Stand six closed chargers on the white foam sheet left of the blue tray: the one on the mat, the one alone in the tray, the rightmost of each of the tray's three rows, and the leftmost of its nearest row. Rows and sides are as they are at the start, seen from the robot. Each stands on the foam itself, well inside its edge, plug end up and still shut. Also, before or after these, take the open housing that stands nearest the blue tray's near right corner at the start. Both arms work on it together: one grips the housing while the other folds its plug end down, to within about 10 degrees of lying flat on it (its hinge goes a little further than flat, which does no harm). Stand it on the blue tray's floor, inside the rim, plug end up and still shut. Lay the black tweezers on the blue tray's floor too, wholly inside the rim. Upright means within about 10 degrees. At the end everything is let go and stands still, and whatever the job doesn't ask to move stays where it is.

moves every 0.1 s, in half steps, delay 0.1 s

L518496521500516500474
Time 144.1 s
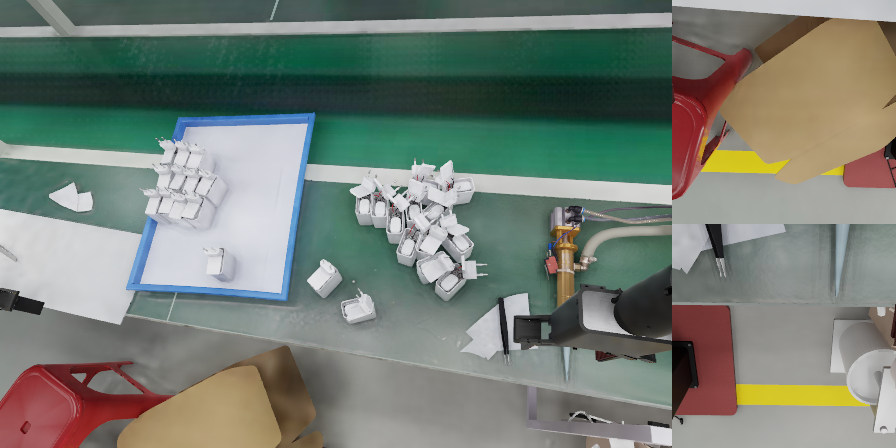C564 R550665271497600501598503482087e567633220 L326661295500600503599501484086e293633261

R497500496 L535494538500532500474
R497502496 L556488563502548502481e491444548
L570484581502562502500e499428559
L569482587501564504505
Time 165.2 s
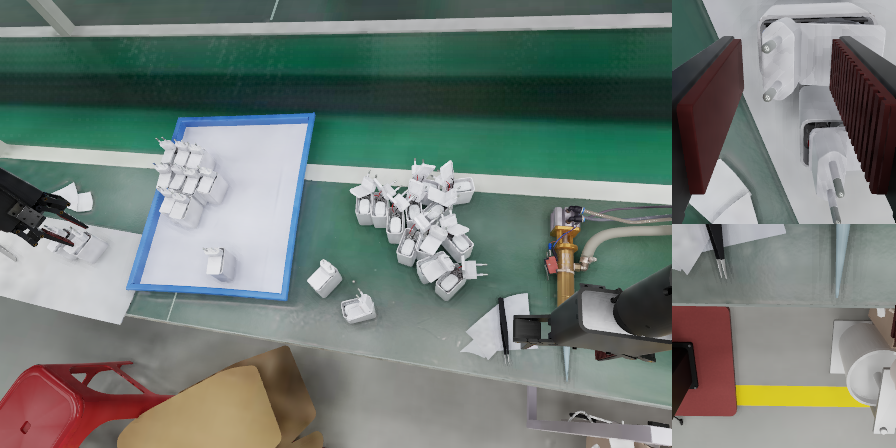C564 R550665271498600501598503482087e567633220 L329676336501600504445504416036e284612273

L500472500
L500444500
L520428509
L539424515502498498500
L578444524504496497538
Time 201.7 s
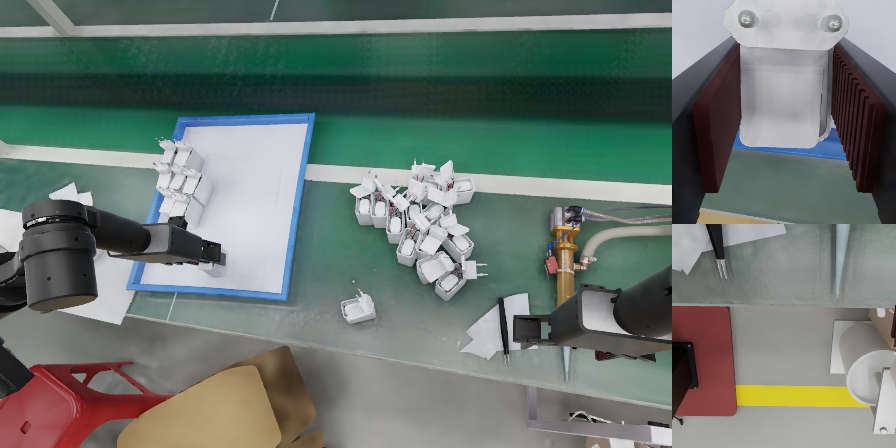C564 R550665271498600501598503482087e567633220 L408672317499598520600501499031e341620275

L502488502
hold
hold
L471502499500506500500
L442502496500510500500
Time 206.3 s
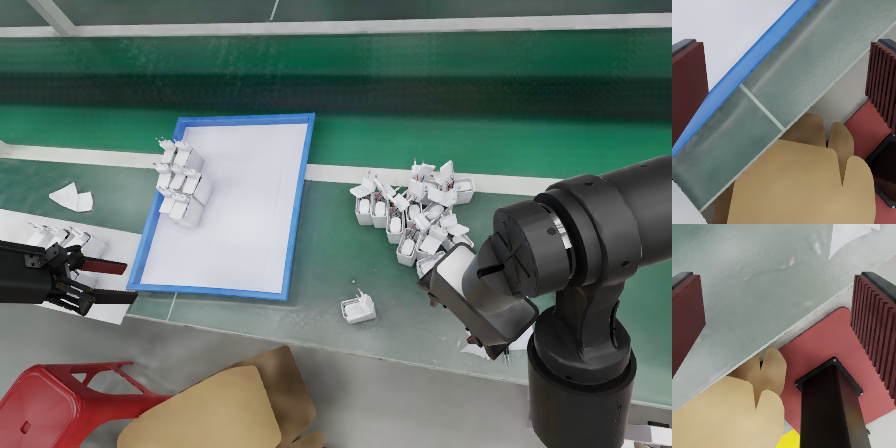C564 R511655282495599509559510420060e539629234 L387659301550586512553481418064e288632259

R434488518502528502500 L635500473513524473500
R434488518502528502500 L633500473515520473500e552552464
R434488518502530502500 L631502474517518472500e553552458
R436488516502528502500 L633504471521514472500
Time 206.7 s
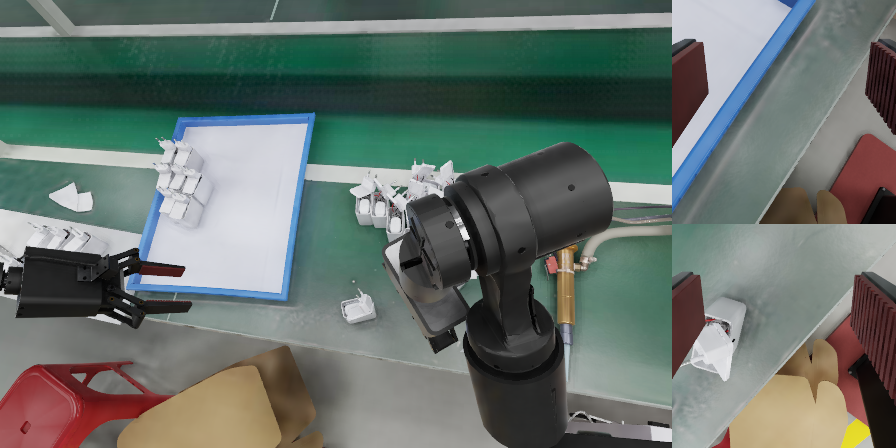C564 R499653286497599512539512409060e530627237 L415658297568572513535484408064e298641253

R440488515503526504500e457484510 L631506472524510473500
R450496513503526504500e468490504 L629510470524508475500
R459504512502522502500 L631514472524506477500
R471520507500512500500 L625524473519512480500
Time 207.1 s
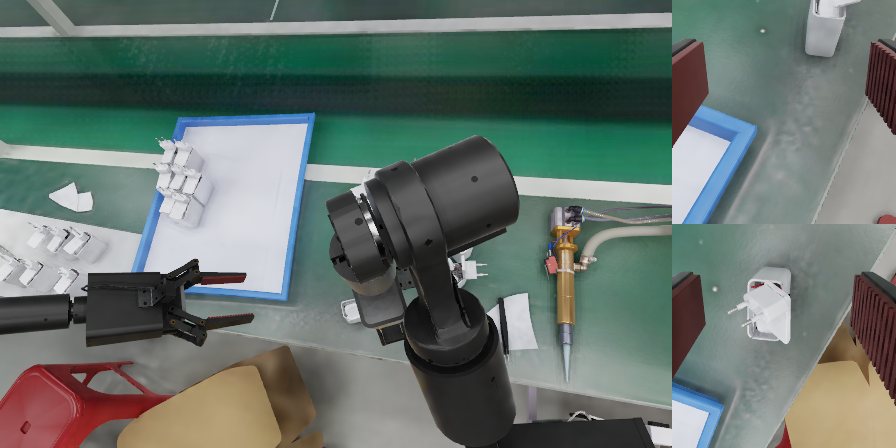C564 R489652288497599514522515404060e522625238 L439659293579557520528494404064e306649244

R480532504 L623532473515518481500
R492530499 L585542488506510489500
R498524498 L550544497
R500512500 L520528500
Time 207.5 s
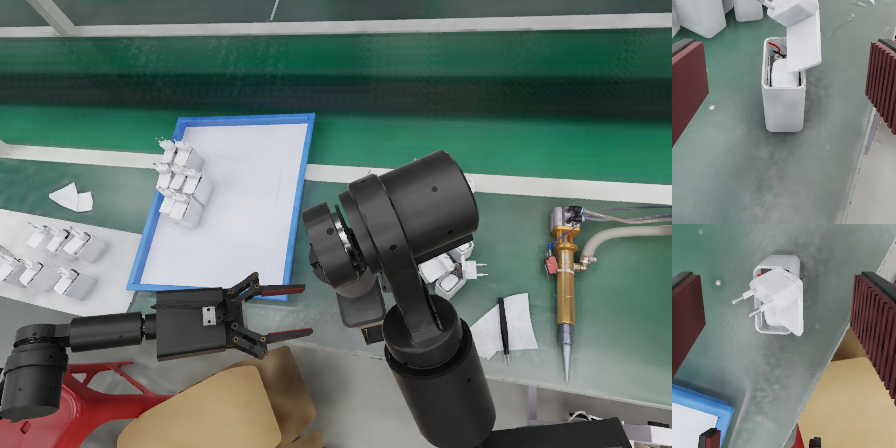C564 R486656289497599514519515403060e519627236 L460666289586547517519500402064e314652238

Re510500500 L506508501
hold
hold
hold
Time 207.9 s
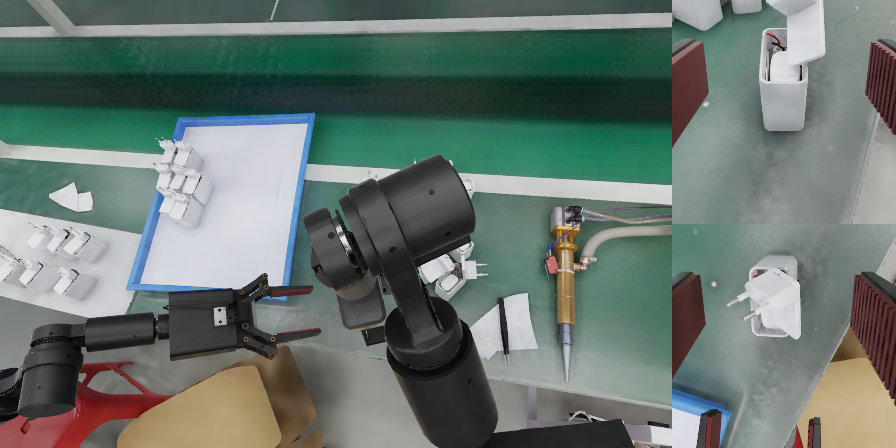C564 R486658289497599514519514403060e520628236 L461669289586548517520500402064e316653237

hold
R485504497500500500495 L510522500500500500495
R470508493500500500495 L519544503500500500495
R455516490500498500495 L531568504498500500495
R447522487500498500493 L540582507498498500493
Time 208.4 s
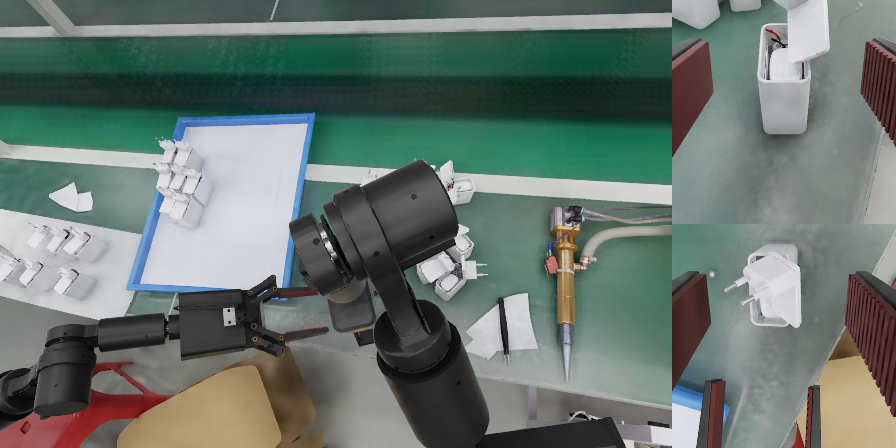C564 R481659288498599514519515403055e518629234 L465676290586547517519501402059e318653237

R460536491500498500493 L546568508500498500493
R477548494500498500493 L550552507500500500493e532492521
R493544495500500500493 L542530507500500500493e522488529
R504532499500500500493 L528518507500500500493
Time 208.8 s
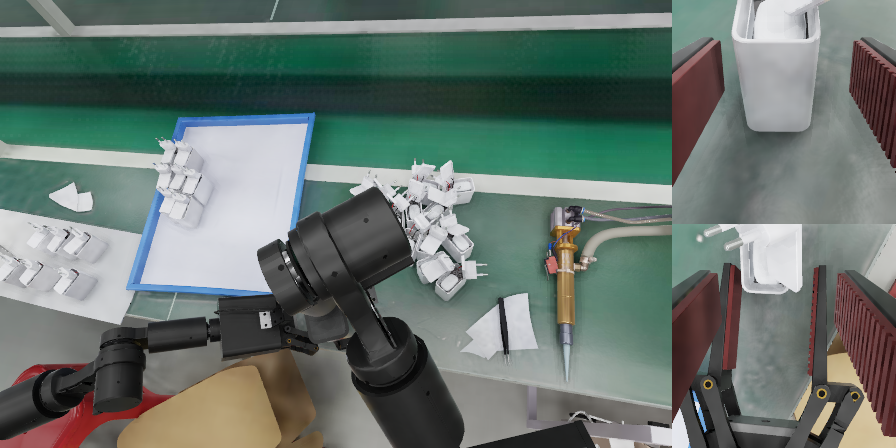C564 R475667287497599515520515403046e515632231 L474688291586547518520500402050e323653237

R504516499500500500493 L513508502500500500493
R502506500500500500493 L504502499500500500493
R500502500500500500495 L502500500500500500493
R500500500500500500493 L500500500500500500493
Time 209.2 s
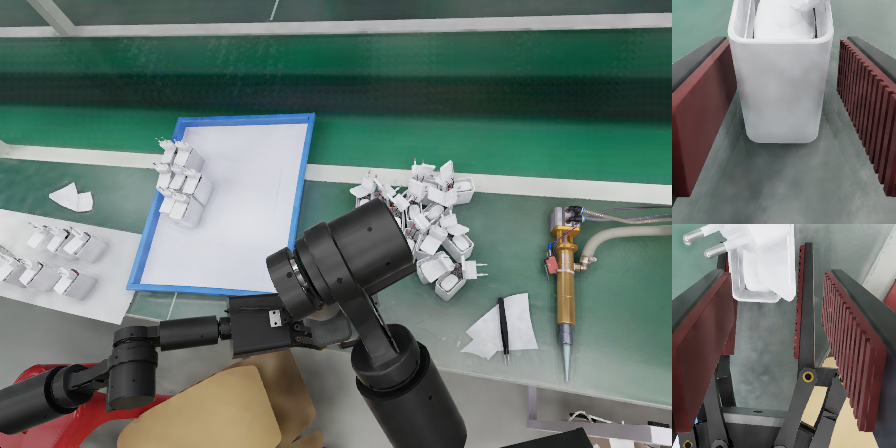C564 R475669287497599515519515403034e516633230 L476689292586547518520500402038e325652239

R500500500500500500493 L500500500500500500493
R500500500500500500495 L500500500500500500493
R500500500500500500493 L500500500500500500493
R500500500500500500493 L500500500500500500493
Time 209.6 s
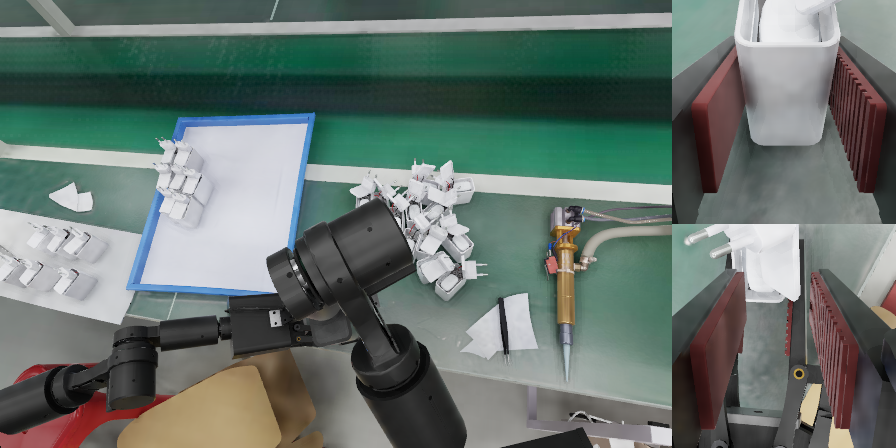C564 R475669287497599515519515403027e516633230 L476689292586547518520500402031e325652239

R500500500500500500495 L500500500500500500495
R500500500500500500493 L500500500500500500495
R500500500500500500493 L500500500500500500507
R500500498500500500493
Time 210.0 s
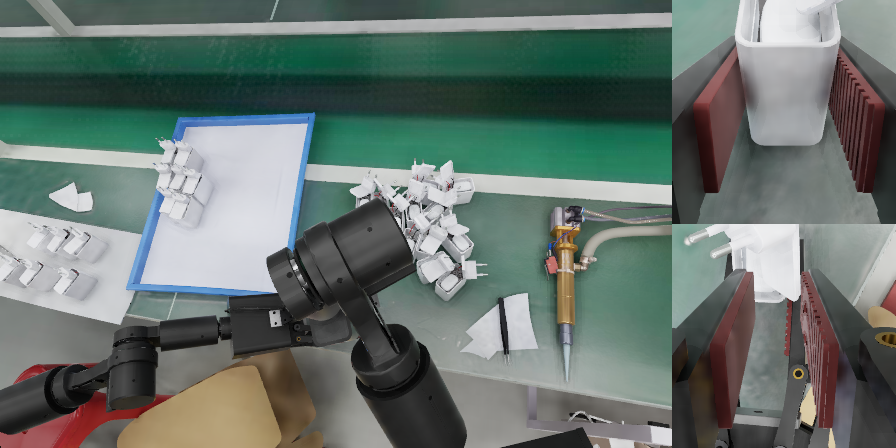C564 R475669287497599515519515403014e516633230 L476689292586547518520500402030e325652239

R500500500500500500494
R500500500500500500495
R500500500500500500495
R500500500500500500495
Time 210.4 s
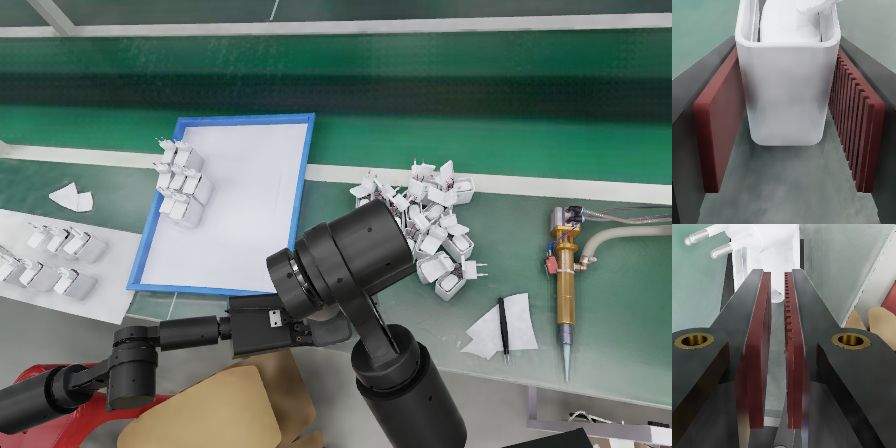C564 R475669287497599515519515403004e516633230 L476689292586547518520500402030e325652239

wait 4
R500500500500500500507
hold
hold
hold
R500514500
R502528502
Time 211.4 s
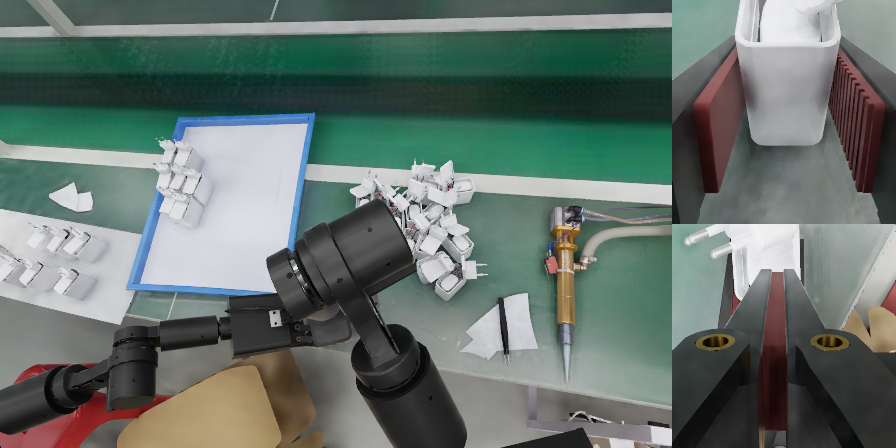C564 R475670287497599515519515403000e516634229 L476689292586547518520500402030e325652239

R502530502
R502526502
R499524506
R496522509
